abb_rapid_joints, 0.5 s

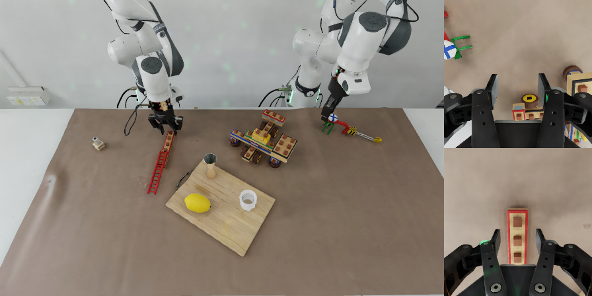R joints 29 -20 -7 -162 -4 142 -147, 333 -264 40, 0 0 -100, 12 99 0, 53. L joints -36 -30 20 -138 11 111 -70, 400 342 220, 0 0 -100, 77 -64 0, 49. Camera 1043 -50 897, -59 1 -81, 1 100 1
T_ROB_R: MoveAbsJ [28.7,-20.2,-7.0,-161.6,-3.5,142.4,-147.4], vmax, fine, tool0;
T_ROB_R: g_MoveTo 52.9;
T_ROB_L: MoveAbsJ [-36.4,-29.6,20.2,-138.3,10.5,110.8,-69.9], vmax, fine, tool0;
T_ROB_L: g_MoveTo 49.2;

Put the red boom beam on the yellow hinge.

T_ROB_R: MoveAbsJ [29.0,-17.2,-7.2,-162.1,-3.4,146.0,-147.3], vmax, fine, tool0;
T_ROB_R: g_MoveTo 53.4;
T_ROB_L: g_MoveTo 49.6;
